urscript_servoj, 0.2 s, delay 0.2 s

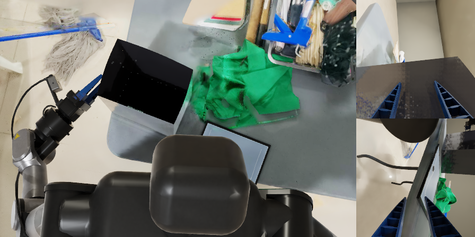R joints 23 -48 55 -57 159 64 -3, 59 -251 4, 68 59 -44, 33 28 90, 34. L joints 1 26 4 -62 -38 -69 -51, 376 242 173, 75 -66 6, -6 2 100, 59. Camera 47 0 1446, 17 1 -98, 4 -100 0
servoj([0.3933, -0.8378, 0.9655, -0.9894, 2.7795, 1.1218, -0.0520]) # right
rq_move(169) # right
servoj([0.0206, 0.4516, 0.0781, -1.0772, -0.6645, -1.1990, -0.8942]) # left
rq_move(105) # left

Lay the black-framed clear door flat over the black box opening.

servoj([0.3851, -0.8358, 0.9650, -1.0064, 2.7783, 1.0997, -0.0540]) # right
rq_move(102) # left
